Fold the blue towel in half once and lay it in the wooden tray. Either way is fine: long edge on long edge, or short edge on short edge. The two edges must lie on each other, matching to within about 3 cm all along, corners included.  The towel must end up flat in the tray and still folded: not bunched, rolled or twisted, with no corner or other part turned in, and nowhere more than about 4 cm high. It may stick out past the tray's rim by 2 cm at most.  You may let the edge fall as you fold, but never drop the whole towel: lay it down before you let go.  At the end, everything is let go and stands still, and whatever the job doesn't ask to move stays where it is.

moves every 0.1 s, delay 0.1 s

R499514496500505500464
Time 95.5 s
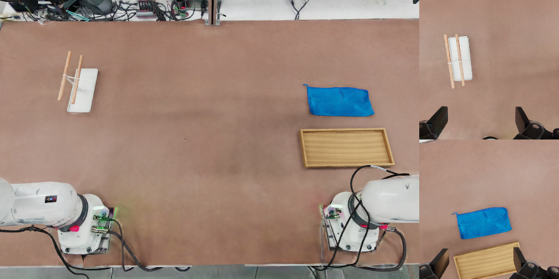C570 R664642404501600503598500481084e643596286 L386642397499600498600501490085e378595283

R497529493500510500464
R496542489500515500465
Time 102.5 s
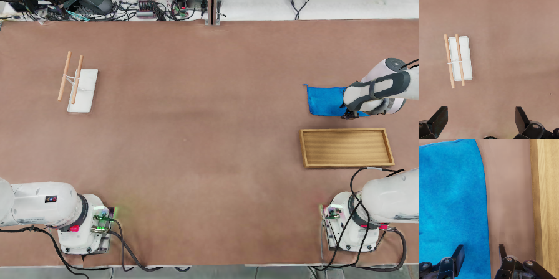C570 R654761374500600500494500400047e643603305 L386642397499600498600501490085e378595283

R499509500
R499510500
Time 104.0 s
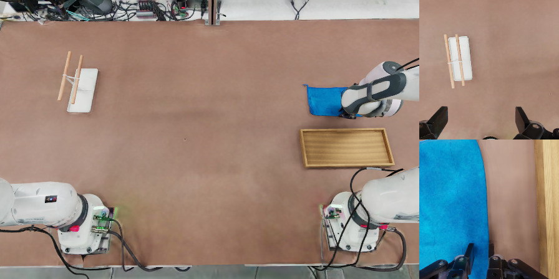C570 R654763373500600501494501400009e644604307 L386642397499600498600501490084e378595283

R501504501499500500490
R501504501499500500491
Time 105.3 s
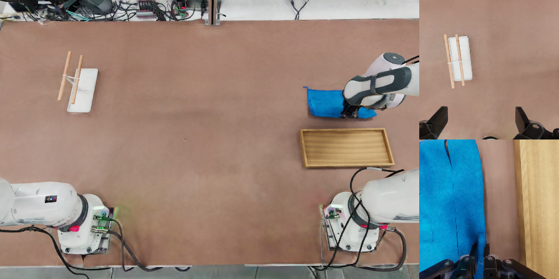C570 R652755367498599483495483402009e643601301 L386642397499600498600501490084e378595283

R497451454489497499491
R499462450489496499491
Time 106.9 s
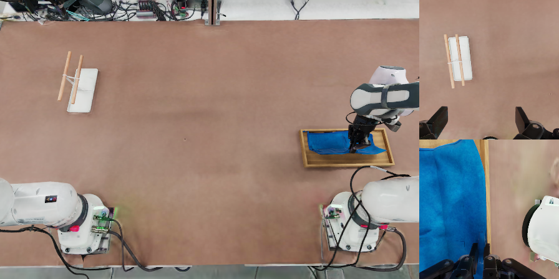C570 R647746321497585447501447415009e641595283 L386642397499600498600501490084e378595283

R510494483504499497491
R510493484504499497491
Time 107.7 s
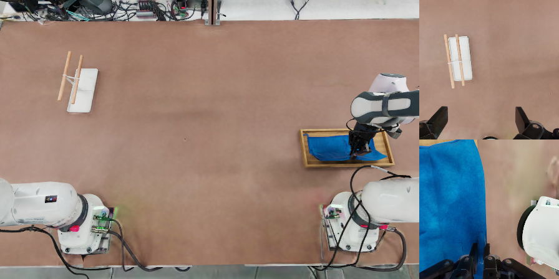C570 R647747316498585447501447415009e641594280 L386642397499600498600501490084e378595283

R511492494504499497491
R511492494503499497491
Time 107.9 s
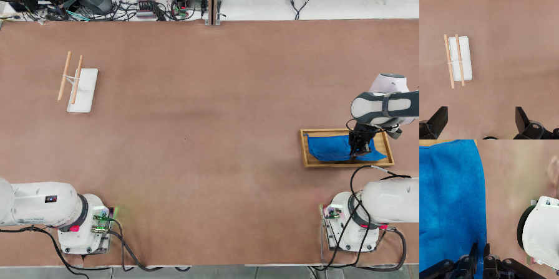C570 R647747316498585447501447415009e641594279 L386642397499600498600501490084e378595283

R511492494503498497491
R511492495503498497491
R511492495503498498491
R510492495503499498491
R510492495503499498491
R510492495503499498491
R510492495503498498491
R510492495503498498491
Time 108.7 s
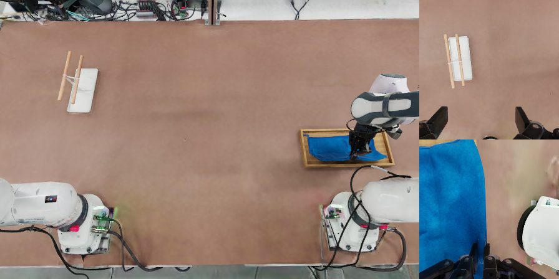C570 R647747316498585447501447415009e641594279 L386642397499600498600501490084e378595283

R509492496503499498491
R508492497503499498491
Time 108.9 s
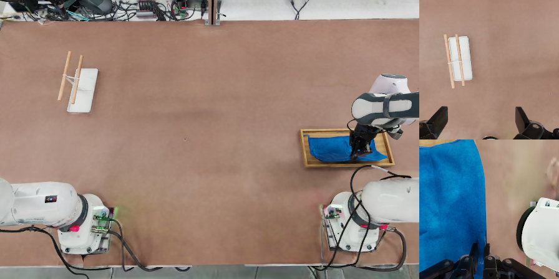C570 R647747316498585448501448415009e641594278 L386642397499600498600501490084e378595283

R507493497503499498491
R507493497503499498491
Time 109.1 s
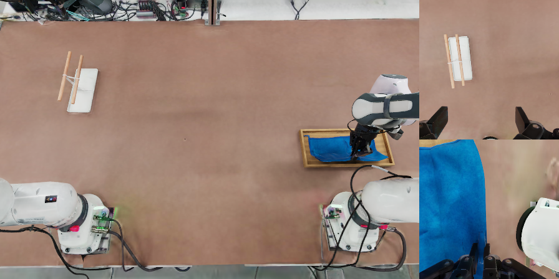C570 R648747316498585448501448415009e641594278 L386642397499600498600501490084e378595283

R507493497503499498491
R507493498503499498491
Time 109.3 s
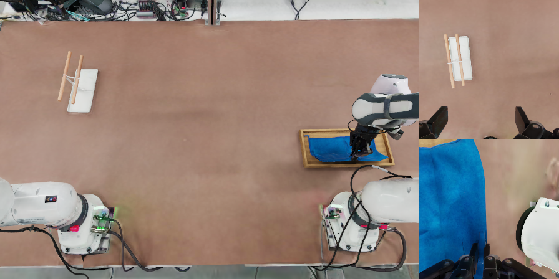C570 R647746315498585448501448415009e641594278 L386642397499600498600501490084e378595283

R507493498503499498491
R507494498503499498491
R507494498503499498491
R507494498503499498491
R507494499503499498491
R507494499503499498491
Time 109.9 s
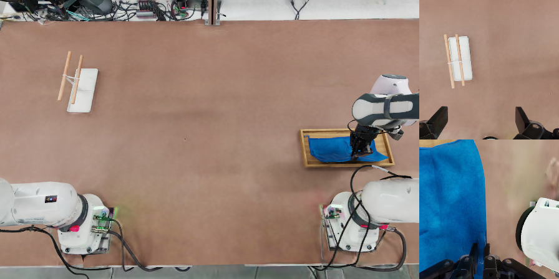C570 R648746315499585448501448415009e641594277 L386642397499600498600501490084e378595283

R506494499502499498491
R505495499
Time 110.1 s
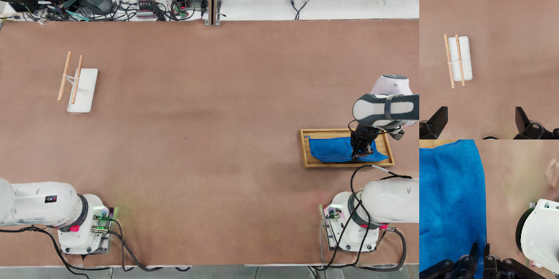C570 R648746315499586448501448414009e641594276 L386642397499600498600501490084e378595283

R505495499
R504496499
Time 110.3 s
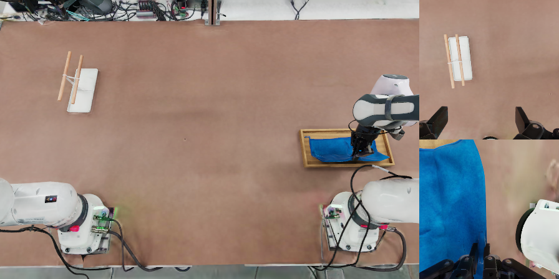C570 R648746315499586449501449414009e641594276 L386642397499600498600501490084e378595283

R504496499
R504492510
R504488522
R504488537
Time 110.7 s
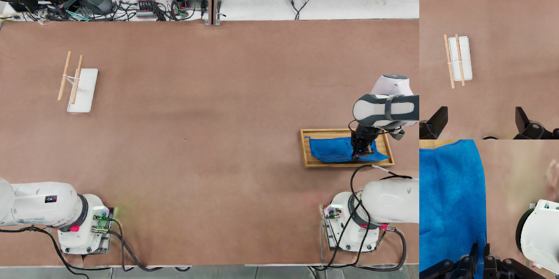C570 R648746316499586449501449414009e641594276 L386642397499600498600501490084e378595283

R503489547
R502492538
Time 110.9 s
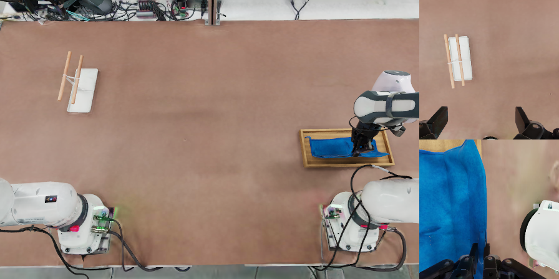C570 R649743322500588452501452412009e641594277 L386642397499600498600501490084e378595283

R500503539
R498514540497500500491
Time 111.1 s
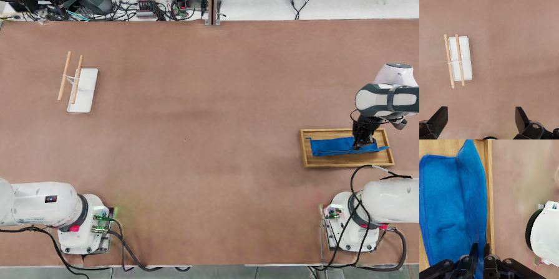C570 R650742327500588453500453412009e641594279 L386642397499600498600501490084e378595283

R497515531496500500491
R496522532496500500491
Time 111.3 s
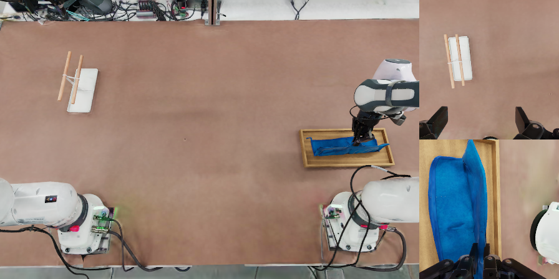C570 R650743332501588452501452412009e641595284 L386642397499600498600501490084e378595283

R494527532497500500491
R493530531
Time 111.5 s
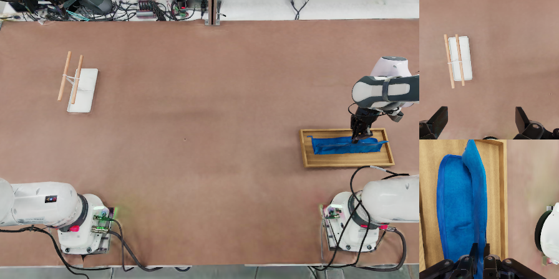C570 R651746335501587451501451413009e642597290 L386642397499600498600501490084e378595283

R493531528
R493524521
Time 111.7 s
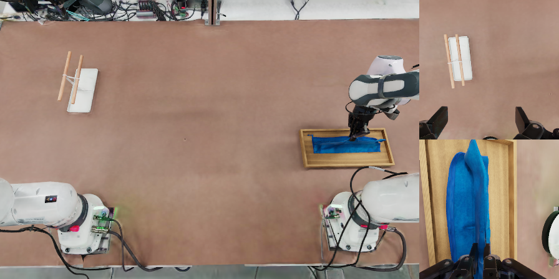C570 R651750338501587451501451413009e642599295 L386642397499600498600501490084e378595283

R493516515
R493508511498501501525
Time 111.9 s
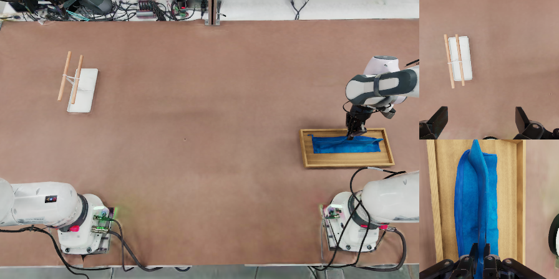C570 R651753340502587451501451413009e642600299 L386642397499600498600501490084e378595283

R493506507499501501525
R493505504499501501525
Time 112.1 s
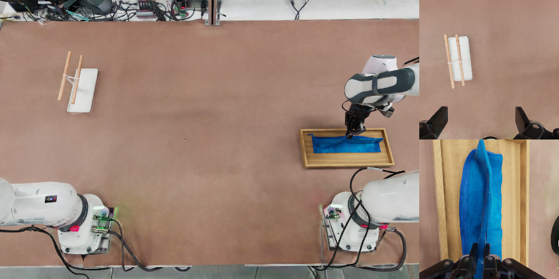C570 R651753341502587451501451413020e642600300 L386642397499600498600501490084e378595283

R493505504499501501514
R493504504
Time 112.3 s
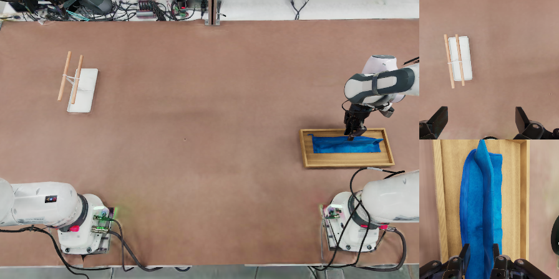C570 R651753341502587451501451413034e642600300 L386642397499600498600501490084e378595283

R493504504
R493504504
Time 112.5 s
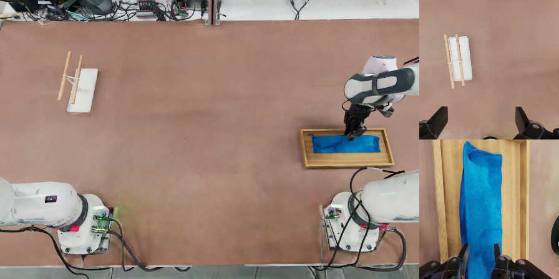C570 R651753341502587451501451413034e642600300 L386642397499600498600501490084e378595283

R493504504
R493504504
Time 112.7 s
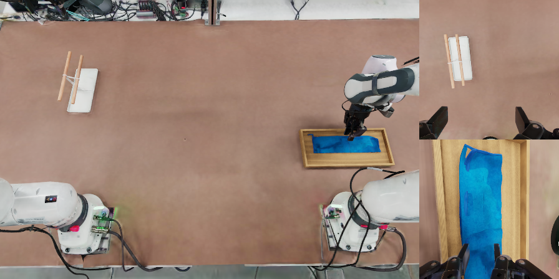C570 R651753341502587451501451413034e642600300 L386642397499600498600501490084e378595283

R493504504
R493504505
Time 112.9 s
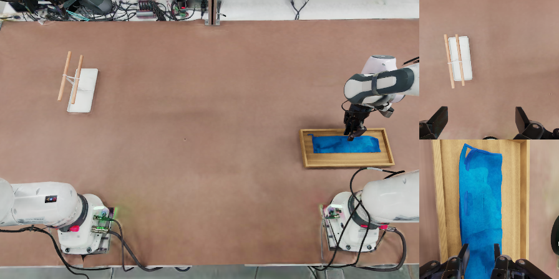C570 R650753341502587450501450413034e642601301 L386642397499600498600501490084e378595283

R495503504
R497489509
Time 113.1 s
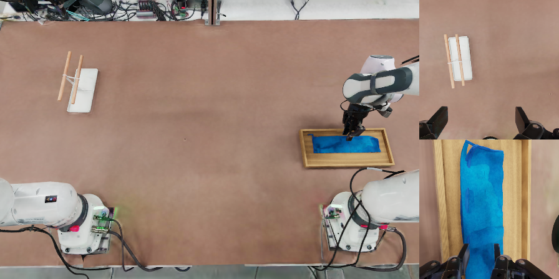C570 R649754341501587450501450413034e642601301 L386642397499600498600501490084e378595283

R499475513
R499457519505501501540
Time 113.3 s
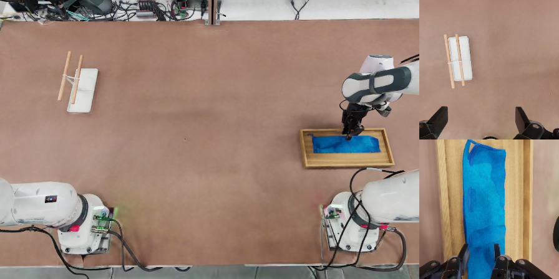C570 R649753343501587450501450413034e642601302 L386642397499600498600501490084e378595283

R499443523511501501540
R498430524517500501540
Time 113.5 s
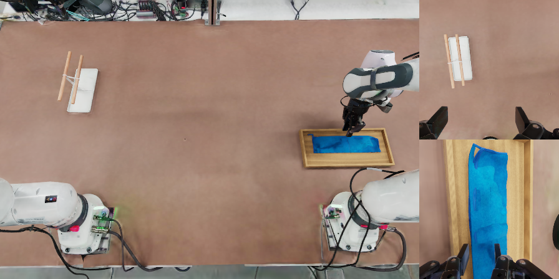C570 R649749348501588453500453412048e641600299 L386642397499600498600501490084e378595283

R498421521522500501536
R498417518524500501524
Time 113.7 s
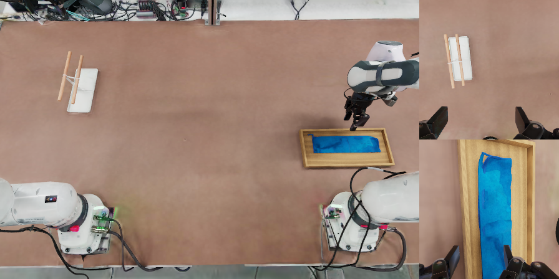C570 R649740355501592461500461408072e641597291 L386642397499600498600501490084e378595283

R498419513525500502511
R498442501518499502500
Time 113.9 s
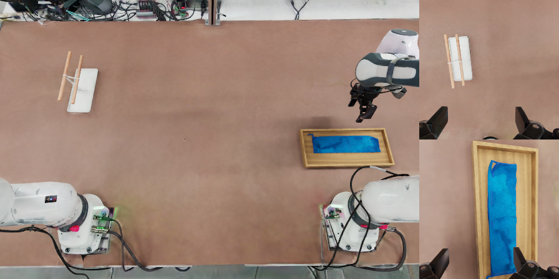C570 R649728360501596473500473404084e641595280 L386642397499600498600501490084e378595283

R499466492511499502500
R500486487505499502500
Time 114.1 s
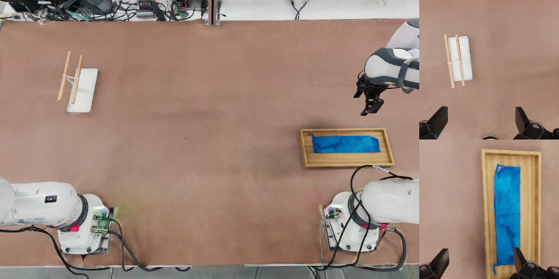C570 R649720361501598481500481402084e640594271 L386642397499600498600501490084e378595283

R500498487
R501501491
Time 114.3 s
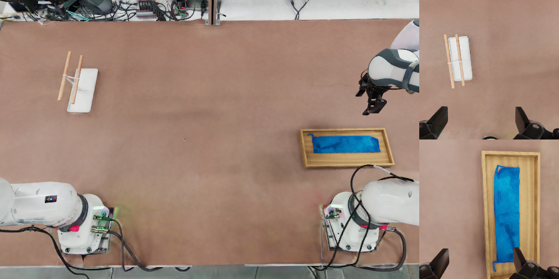C570 R649719360501598481500481402084e640593268 L386642397499600498600501490084e378595283

R501500493
R502499494
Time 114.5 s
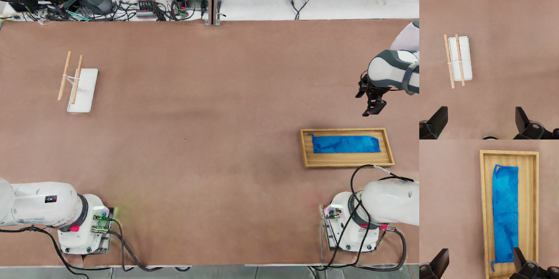C570 R648720359501598481500481402084e640593268 L386642397499600498600501490084e378595283

R502498495
R502498495
R502498495
R502498495
R502498495
R502498495
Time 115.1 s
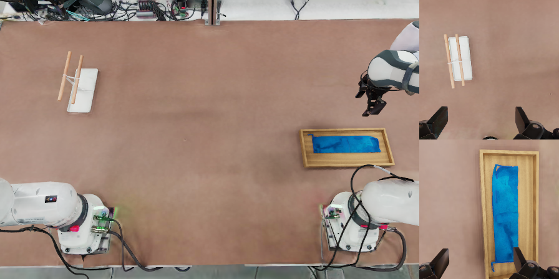C570 R648720359501598481500481402084e640593268 L386642397499600498600501490084e378595283

R502497495
R501497496
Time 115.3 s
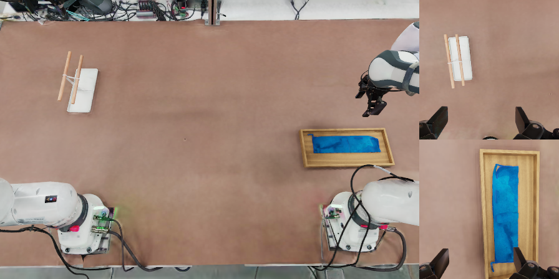C570 R649720359500598481500481402084e640593268 L386642397499600498600501490084e378595283

R500496497
R500497498
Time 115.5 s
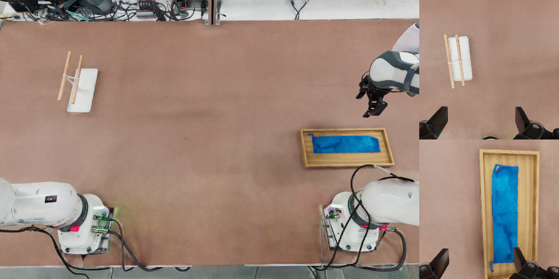C570 R649720358500598482501482402084e640593267 L386642397499600498600501490084e378595283

R500498499
R500498499
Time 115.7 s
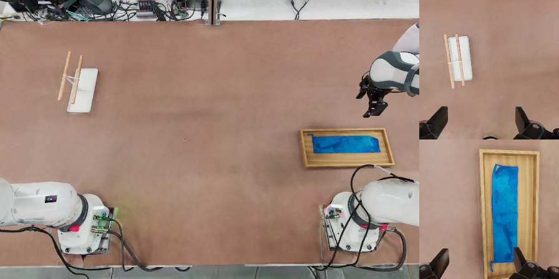C570 R649720358500598482501482402084e640593266 L386642397499600498600501490084e378595283

hold
hold
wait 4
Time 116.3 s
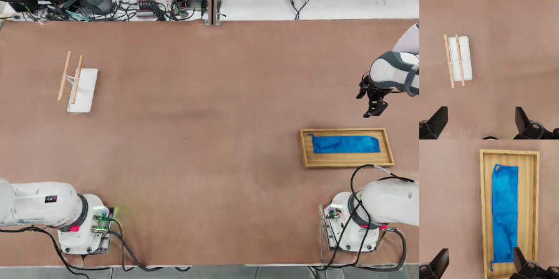C570 R649719358500598482501482402084e640593266 L386642397499600498600501490084e378595283

hold
hold
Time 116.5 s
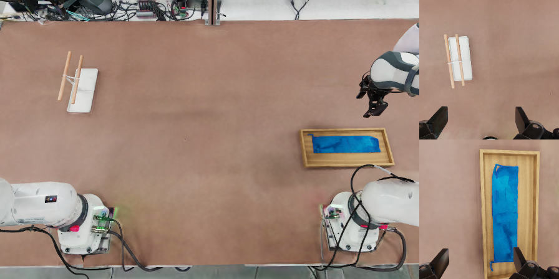C570 R649719358500598483501483402084e640593266 L386642397499600498600501490084e378595283

hold
hold
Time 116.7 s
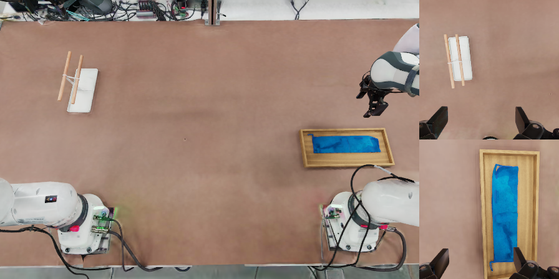C570 R649719358500598483501483402084e640593266 L386642397499600498600501490084e378595283

hold
hold
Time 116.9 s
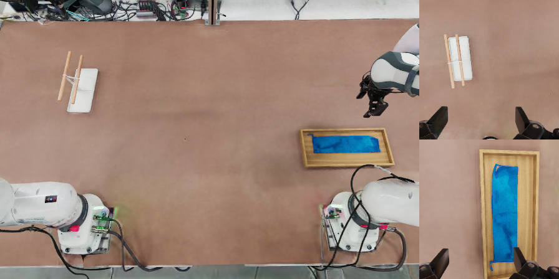C570 R649719358500598483501483402084e640593266 L386642397499600498600501490084e378595283

hold
hold
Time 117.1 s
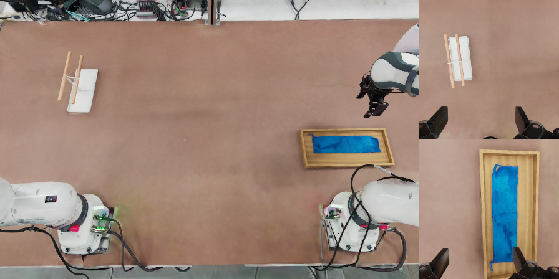C570 R649719358500598483501483402084e640593266 L386642397499600498600501490084e378595283

hold
hold
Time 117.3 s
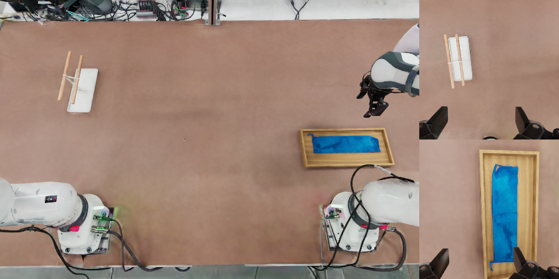C570 R649719358500598483501483402084e640593266 L386642397499600498600501490084e378595283

hold
hold
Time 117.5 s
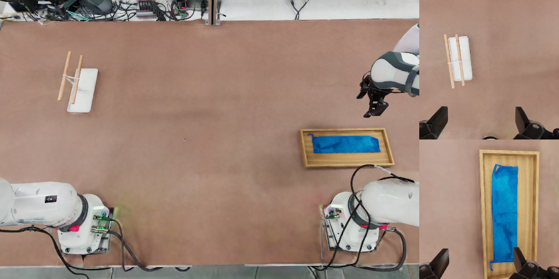C570 R649719358500598483501483402084e640593266 L386642397499600498600501490084e378595283

hold
hold
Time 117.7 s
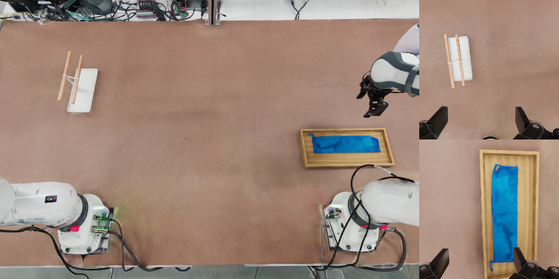C570 R649719358500598483501483402084e640593266 L386642397499600498600501490084e378595283

done
